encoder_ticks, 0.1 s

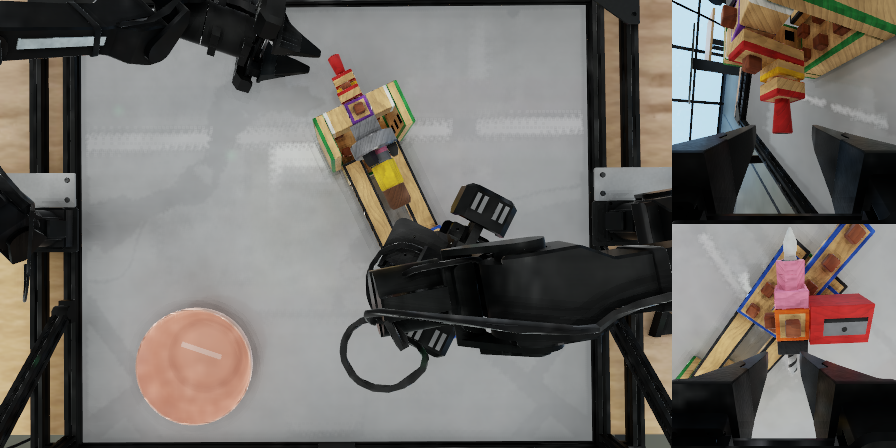R joints 10 100 90 -76 1 37, -52 -130 170, 1 4 -100, -89 46 1, 24. L joints 47 118 61 18 52 -72, 236 36 99, -20 -90 -38, -17 41 -90, 40. Camera -5 -6 716, 1 1 -100, -1 -100 -1
2163,3187,3068,1178,2061,2469,24,2578,3396,2743,2254,2635,1223,40

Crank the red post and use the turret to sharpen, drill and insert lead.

2169,3189,3065,1176,2058,2466,24,2576,3387,2746,2232,2614,1221,40
